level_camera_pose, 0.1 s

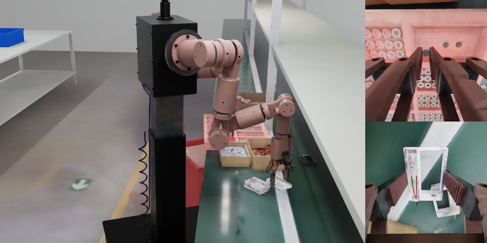R 376 798 1498, 1 100 0, -89 1 -46, 57. L 237 785 1978, 0 100 -1, -100 0 4, 11. Base. Camera 849, 0 34 94, 100 0 0
R594699624501600500411501454057 L559696745500600499400500504011 B500500500

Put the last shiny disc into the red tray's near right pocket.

R592699626501600500414501450045 L558696743500600499400500504009
